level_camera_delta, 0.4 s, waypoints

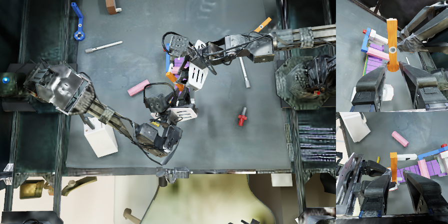R 27 841 267, -58 81 -9, 22 26 94, 23. L 37 886 239, 25 34 91, 81 -58 -1, 23. Camera 1039, -1 98 18, 100 1 0

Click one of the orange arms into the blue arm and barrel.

R492511493500499500501 L500500500500500500477
